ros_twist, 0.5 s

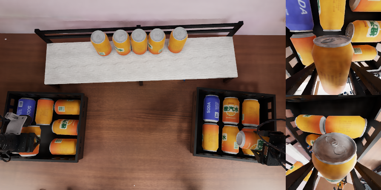R 268 -408 139, 29 24 -92, -96 10 -28, 65. L 253 443 109, -2 -9 -100, 0 -100 9, 66. Camera 297 -4 849, 19 2 -98, 1 -100 -1

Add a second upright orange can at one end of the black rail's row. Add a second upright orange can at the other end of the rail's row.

right_twist: {linear: {x: 0.088, y: 0.034, z: 0.022}, angular: {x: -0.34, y: -0.26, z: 0.25}}
right_gripper: {position: 0.025}
left_twist: {linear: {x: 0.091, y: -0.034, z: 0.059}, angular: {x: -0.01, y: -0.38, z: -0.07}}
left_gripper: {position: 0.024}
